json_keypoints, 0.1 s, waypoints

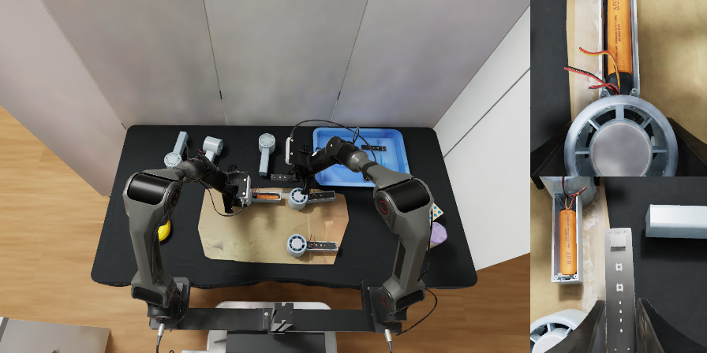R 370 -47 86, 5 53 -85, 100 -4 3, 19. L 323 109 32, 0 -51 -86, -100 2 -1, 59. Camera -110 30 1013, 46 1 -89, 2 -100 0
{"right": {"points": [364.4, -110.6, 188.0, 350.4, -46.5, 85.6, 389.8, -48.2, 86.8]}, "left": {"points": [323.2, 170.3, 135.0, 283.4, 109.8, 31.4, 362.4, 108.2, 32.2]}}

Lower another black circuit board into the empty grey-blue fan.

{"right": {"points": [342.8, -72.1, 184.6, 330.9, -9.3, 81.7, 364.2, -10.1, 82.7]}, "left": {"points": [323.8, 169.6, 133.4, 304.0, 109.6, 29.6, 341.8, 108.4, 30.0]}}
